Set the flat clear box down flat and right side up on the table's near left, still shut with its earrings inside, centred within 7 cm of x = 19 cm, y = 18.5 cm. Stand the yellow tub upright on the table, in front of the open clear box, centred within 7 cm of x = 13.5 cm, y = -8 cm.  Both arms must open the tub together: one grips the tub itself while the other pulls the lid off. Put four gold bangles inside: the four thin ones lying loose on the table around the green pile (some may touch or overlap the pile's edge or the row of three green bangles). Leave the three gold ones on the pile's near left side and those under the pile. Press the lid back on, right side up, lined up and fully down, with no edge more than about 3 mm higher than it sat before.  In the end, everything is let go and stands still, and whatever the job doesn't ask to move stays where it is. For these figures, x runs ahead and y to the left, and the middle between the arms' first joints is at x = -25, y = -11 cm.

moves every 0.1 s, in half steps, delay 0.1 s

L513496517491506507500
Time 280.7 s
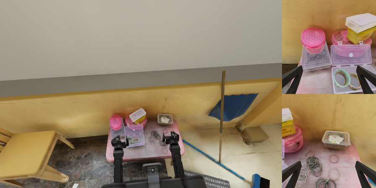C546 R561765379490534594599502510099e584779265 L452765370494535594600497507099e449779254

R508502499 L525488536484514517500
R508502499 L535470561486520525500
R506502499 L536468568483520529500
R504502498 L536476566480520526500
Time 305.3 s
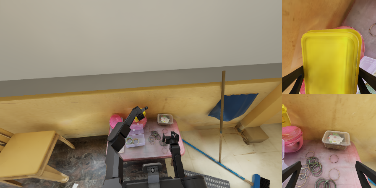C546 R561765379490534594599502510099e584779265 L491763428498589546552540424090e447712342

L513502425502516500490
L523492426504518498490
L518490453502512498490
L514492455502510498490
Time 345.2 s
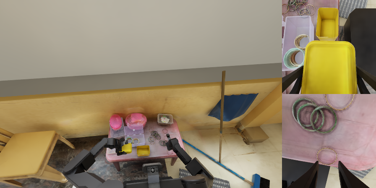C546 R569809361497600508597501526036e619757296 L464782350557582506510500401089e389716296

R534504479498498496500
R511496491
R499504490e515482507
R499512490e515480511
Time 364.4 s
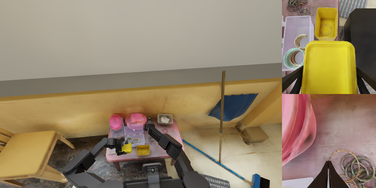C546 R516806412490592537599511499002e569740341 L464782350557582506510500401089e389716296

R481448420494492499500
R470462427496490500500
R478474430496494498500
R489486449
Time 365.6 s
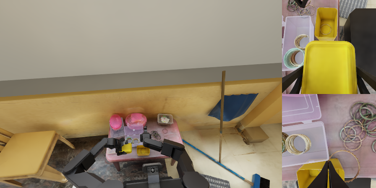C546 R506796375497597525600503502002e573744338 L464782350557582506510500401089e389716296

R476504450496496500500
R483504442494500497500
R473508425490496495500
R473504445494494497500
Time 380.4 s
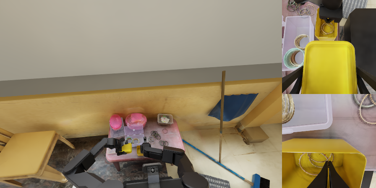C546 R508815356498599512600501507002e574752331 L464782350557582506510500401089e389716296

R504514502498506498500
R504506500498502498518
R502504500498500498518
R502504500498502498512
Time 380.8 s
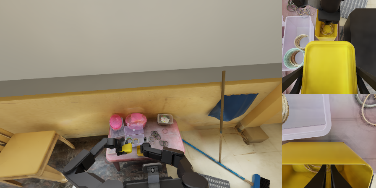C546 R508817357499599512600500506012e573754329 L464782350557582506510500401089e389716296

R502504502
hold
hold
hold
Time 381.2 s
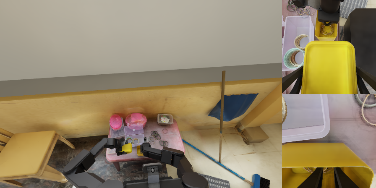C546 R508818357500599511600500505019e572754329 L464782350557582506510500401089e389716296

R499476506504500500500
R497454510
R495432514510496503500
R494420520516496503500
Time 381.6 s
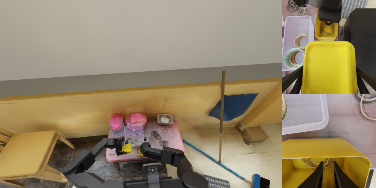C546 R507814356500600509600500503019e572752331 L464782350557582506510500401089e389716296

R508414519514494501500
R515410517510494501500
R532432543512492501505
R547462558510490501505
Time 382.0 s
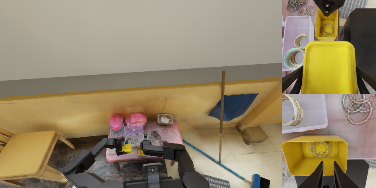C546 R509800358499599514600500505019e575744337 L464782350557582506510500401089e389716296

R563488554502494498500
R563490558500496500505
R558484569504496500505
R563484576504500500500
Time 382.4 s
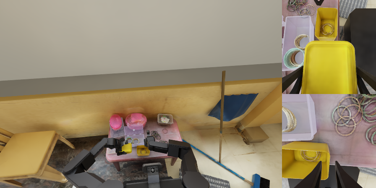C546 R517798366498599514599500514025e585740339 L464782350557582506510500401089e389716296

R547488554
R549490555504502498500e531468511
R549492559502496498500e533464511
R566486574504496496500
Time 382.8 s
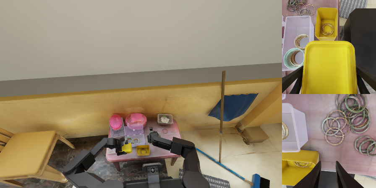C546 R524798375495599513599502516027e591737339 L464782350557582506510500401089e389716296

R557494555504502496500
R552500549502504498506
R549500557502498500506
R562500570502498498500
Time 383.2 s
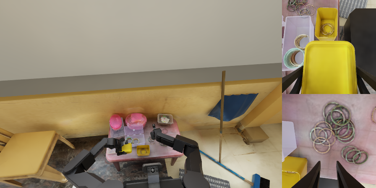C546 R532799383496599513598501521030e596733340 L464782350557582506510500401089e389716296

R559494558504504496500
R555500555502506496500
R547508554502498500500
R562512568
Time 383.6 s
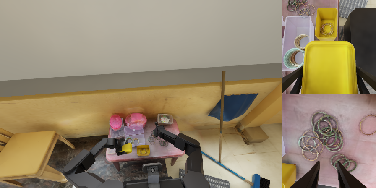C546 R540801392496599513597501524032e598731340 L464782350557582506510500401089e389716296

R550502551
R550506549502504498500
R544510548
R551512553502504498500
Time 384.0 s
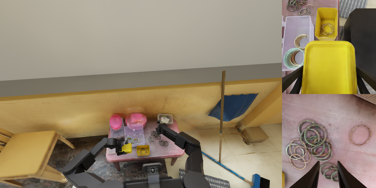C546 R548805399496599513597501526032e598729341 L464782350557582506510500401089e389716296

R542506546
R523498536
R515496530502500500500
R513496529
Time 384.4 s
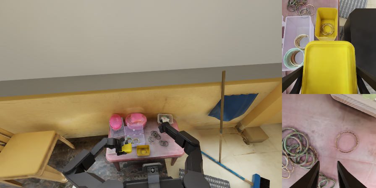C546 R555809405497599513597500526032e597729341 L464782350557582506510500401089e389716296

R514494527
R514494523
R510494523
R510494523
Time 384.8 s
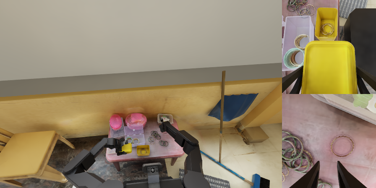C546 R557811408497599512597500526032e595728342 L464782350557582506510500401089e389716296

R510492523
R508490521
R505488516
R499488514
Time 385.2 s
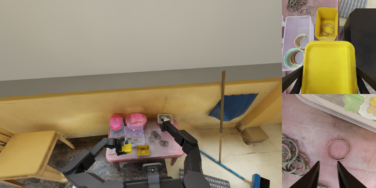C546 R559812409497599512597500526032e594728343 L464782350557582506510500401089e389716296

R497486512
R497486512
R499486512
R499486512
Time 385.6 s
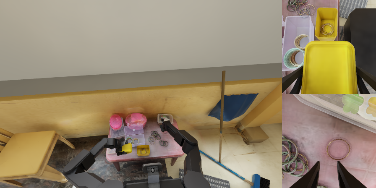C546 R559812410497599512597500525032e594728343 L464782350557582506510500401089e389716296

R499488510
R499494506
hold
hold
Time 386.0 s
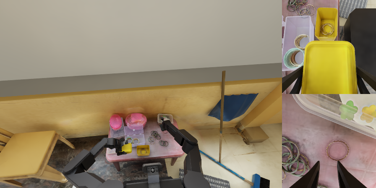C546 R559810411497599514597500525032e594727343 L464782350557582506510500401089e389716296

hold
R498520500504498500500
R496540500508498503500
R497558490506500501500
R500572480504500500500
R505566472
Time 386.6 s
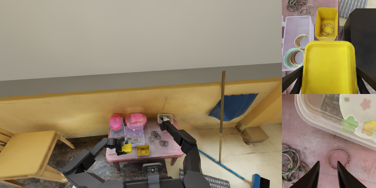C546 R557813414493597522597501526032e592729343 L464782350557582506510500401089e389716296

R510546475494502495500
R509528487
R503524488
R501522488
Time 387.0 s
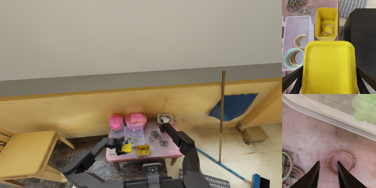C546 R558819413494598521597501525032e589731343 L464782350557582506510500401089e389716296

R503518486
R507518487498498498495
R505516486498498498495
R507518487498498498495
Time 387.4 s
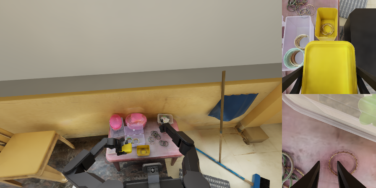C546 R557819413493597521597501525029e589732343 L464782350557582506510500401089e389716296

R507518487498498496495
R507516487496500498495
R503512488498500500495
R502504496500500500495
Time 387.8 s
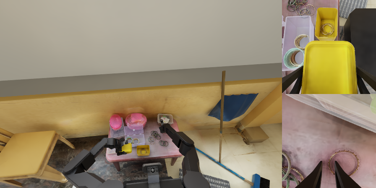C546 R557821412494598521597500526022e589732342 L464782350557582506510500401089e389716296

R498502498500498500495
R498502498500500500495
R500500498500500500495
R498500498500500500495
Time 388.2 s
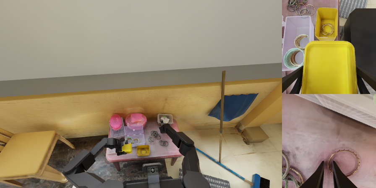C546 R558822411494598521597500526014e589733342 L464782350557582506510500401089e389716296

R498502498500500500495
R496502498500498500495
R496500498500498500495
R496500498500498500495
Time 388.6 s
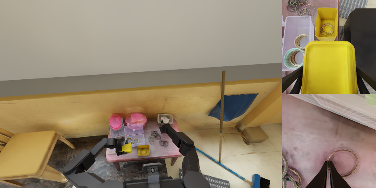C546 R558822411495598521597500525004e589733342 L464782350557582506510500401089e389716296

hold
hold
hold
R501482508500500500508
R501462514
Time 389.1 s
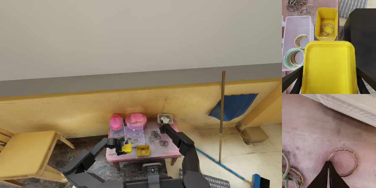C546 R557822411494598520597500526003e590733342 L464782350557582506510500401089e389716296

R499438510
R505422507
R501432514506500503500
R492454521506498503500
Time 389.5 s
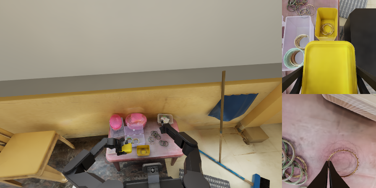C546 R559816408496598518597500526003e595731341 L464782350557582506510500401089e389716296

R490472521
R490476519
R492476519e498498502
R492476519e498498502
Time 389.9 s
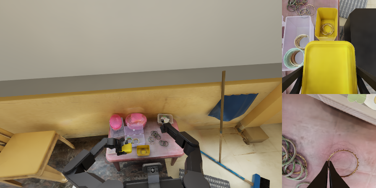C546 R559814409496598518596499526003e597730341 L464782350557582506510500401089e389716296

R491484515504502504500
R495494506
R500496504
hold
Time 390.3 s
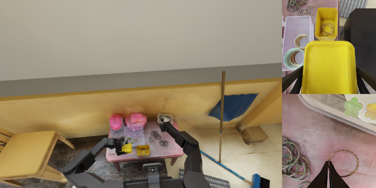C546 R558812411495598520597500526003e596730341 L464782350557582506510500401089e389716296

hold
hold
hold
hold
hold
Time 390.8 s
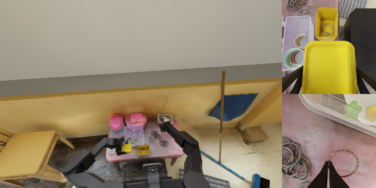C546 R558811411495598520597500526003e596730341 L464782350557582506510500401089e389716296

hold
R487486489
R474472480500504500500
R447450459502502502500
R441442438500502502500
R440452432500498502500
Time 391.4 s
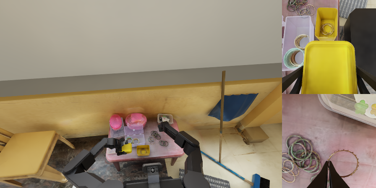C546 R552804406496598519598499521003e597730341 L464782350557582506510500401089e389716296

R438468434502498502500
R444484431
R465502447
R465510445496498500500
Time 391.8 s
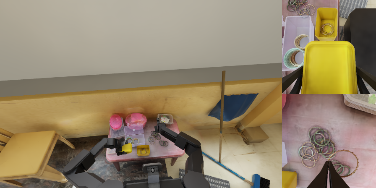C546 R541794398495597522598501519003e599730340 L464782350557582506510500401089e389716296

R461512438494504497500
R437512422
R447514439496494500500
R453518442496496500500
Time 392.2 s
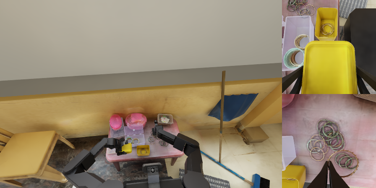C546 R534793390496598521599501515003e596732340 L464782350557582506510500401089e389716296

R457522440496502498500
R442524427494500499500
R451522441494496499500
R457520446496498500500
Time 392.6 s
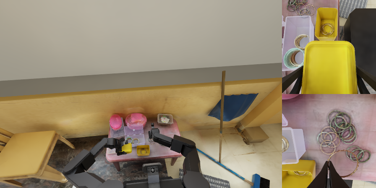C546 R525793382497598520599501513003e591735340 L464782350557582506510500401089e389716296

R459518444
R444522429494500499500
R431522421494498499500
R436520426496500500500
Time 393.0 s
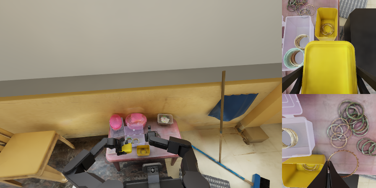C546 R517794375498598520600501509003e583737341 L464782350557582506510500401089e389716296

R442520427496500498500
R465520447e466508499
R463522444496496500500
R461520440494502497500
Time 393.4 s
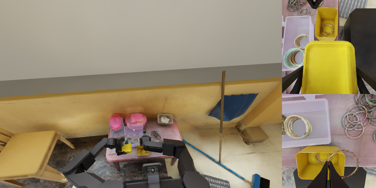C546 R506795365498598519600501507003e573739341 L464782350557582506510500401089e389716296

R449520437496502498500
R455546442494498499500
R482572458492498497500
R512588475488504495500
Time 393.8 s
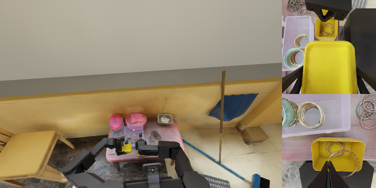C546 R497798357497598518600502507003e564742339 L464782350557582506510500401089e389716296

R515574489490506495500
R511548493494504497500
R505540490494502497500
R503542486492502499500
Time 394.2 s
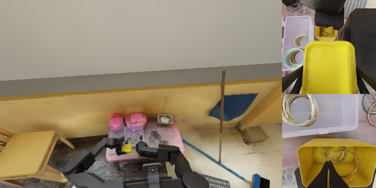C546 R498808357499599516600500506003e564749334 L464782350557582506510500401089e389716296

R507544487492502499500e499532472
R510540483492502497500
R509536485494504497500
R503530488494502497500
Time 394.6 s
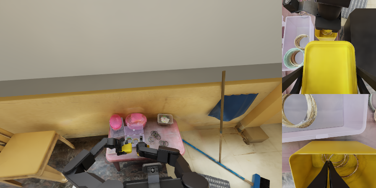C546 R498813357499599514600500506003e564752331 L464782350557582506510500401089e389716296

R503530488494502499500
R505532486492502499500
R507532485492502499500
R505526484494502497500
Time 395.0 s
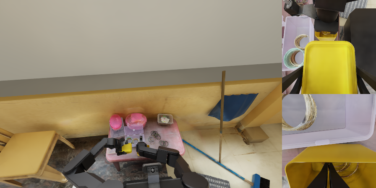C546 R498815358499599513600500506003e563753331 L464782350557582506510500401089e389716296

R504520482494502497500
R504516480
R504516482
R506516482
